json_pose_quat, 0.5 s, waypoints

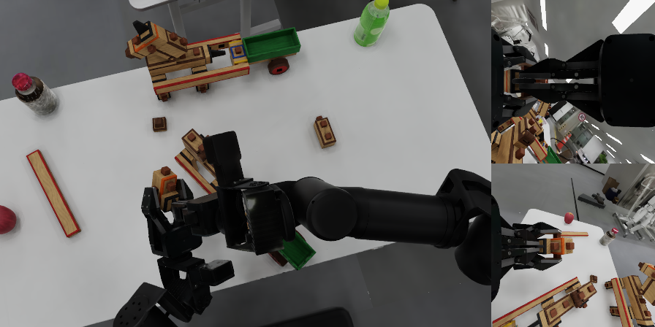R 411 122 238, 34 60 -72, 20 -80 -57, 6. L 459 142 228, 91 -5 40, 21 -79 -57, 54. Camera 239 46 1045, 27 -7 -96, -25 -97 0
{"right": {"position": [0.411, 0.122, 0.238], "rotation": [0.316, -0.927, -0.040, -0.198], "gripper": 0.006}, "left": {"position": [0.459, 0.142, 0.228], "rotation": [0.257, -0.510, 0.195, -0.797], "gripper": 0.054}}

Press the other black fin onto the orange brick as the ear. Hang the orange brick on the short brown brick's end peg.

{"right": {"position": [0.415, 0.119, 0.238], "rotation": [0.310, -0.929, -0.031, -0.202], "gripper": 0.000}, "left": {"position": [0.466, 0.140, 0.225], "rotation": [0.253, -0.507, 0.196, -0.800], "gripper": 0.013}}
